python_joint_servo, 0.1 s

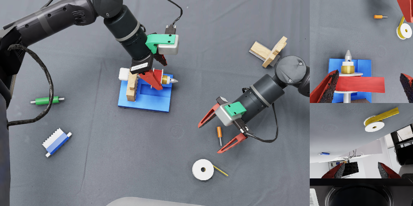R joints 17 147 -91 46 -71 -83, 320 -85 115, -63 65 -43, -77 -62 19, 71. L joints -29 163 -111 -30 72 44, 458 53 136, -37 -53 -77, -92 6 40, 72. Camera 206 41 921, 22 2 -97, 9 -100 0
right.servo_j([0.297, 2.574, -1.585, 0.801, -1.242, -1.450])
right.gripper.move(0.071)
left.servo_j([-0.507, 2.842, -1.938, -0.518, 1.260, 0.764])
left.gripper.move(0.072)

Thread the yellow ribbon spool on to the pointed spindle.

right.servo_j([0.291, 2.581, -1.625, 0.857, -1.259, -1.474])
right.gripper.move(0.072)
left.servo_j([-0.517, 2.832, -1.878, -0.484, 1.247, 0.747])
